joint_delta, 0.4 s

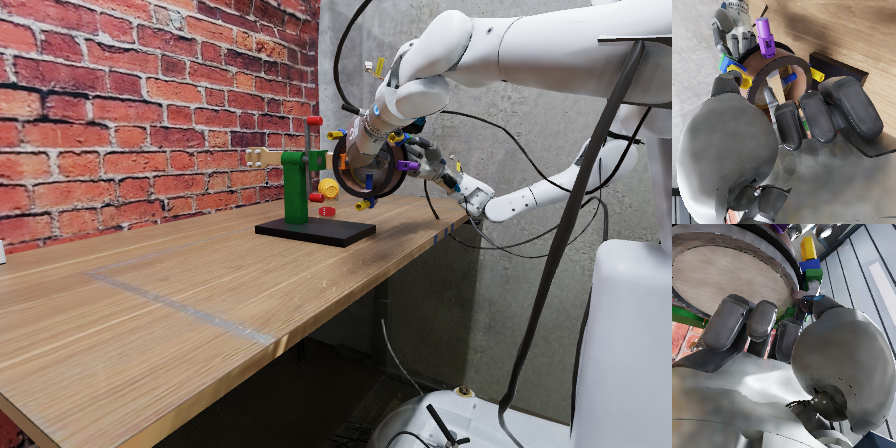R joints -72 -18 -17 -87 26 57 29, 377 -47 250, -4 97 22, -99 -1 -15, 0, tips -52 -162 220, -56 -165 222, -30 -140 134, -6 -137 139, 10 -146 127. L joints 91 49 -14 -146 -32 31 -11, 363 78 236, -15 -95 -28, 82 4 -58, 35, tips -61 148 219, -59 193 219, -28 153 120, -7 157 116, 12 161 110. Camera 28 820 242, 52 -83 -22, -85 -53 0

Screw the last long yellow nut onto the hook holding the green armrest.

Rt499501500m500500500 L332521497502286771515503t500500500i500500500m500500500r500500500
